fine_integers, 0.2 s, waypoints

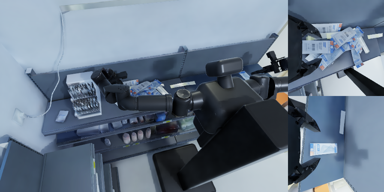R 325 -678 102, 49 3 -87, 4 -100 0, 103. L 410 500 85, 0 -38 -93, -97 21 -8, 86. Camera -367 512 1027, 59 -14 -80, -23 -97 0
32501,-67761,10239,-30255,-662,-7846,10300,40983,50036,8471,17836,-22461,4343,8639

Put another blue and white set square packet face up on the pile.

32495,-67764,10235,-30257,-657,-7832,10300,41264,50244,7004,18010,-22626,4555,8562
